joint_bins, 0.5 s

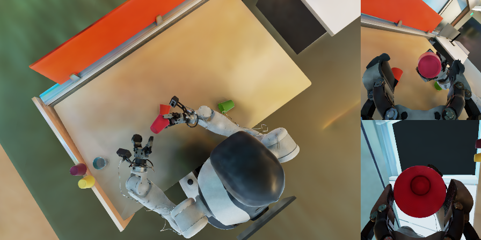R joints -77 -87 64 -88 29 -4 42, 421 99 299, 43 83 34, -10 43 -90, 85. L joints 99 -78 -112 -121 9 -27 -52, 401 218 355, 72 -69 4, -57 -56 61, 91. Camera 252 102 1454, 10 -7 -99, -60 -80 0

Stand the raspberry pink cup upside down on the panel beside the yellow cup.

127 117 130 132 126 131 126 93 126 124 133 124 131 130 130 195
